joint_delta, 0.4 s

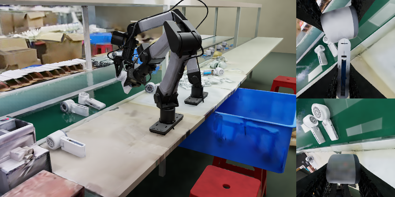R joints 22 104 87 -59 -19 43, 341 12 135, 9 38 -92, -31 -87 -39, 54. L joints -35 61 28 -11 -22 20, 277 65 105, 75 -8 -65, -50 -71 -50, 20. Camera -411 1085 460, 46 -83 -33, -87 -49 0

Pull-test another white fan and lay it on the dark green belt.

R501500512498496515460 L502499498503509519480
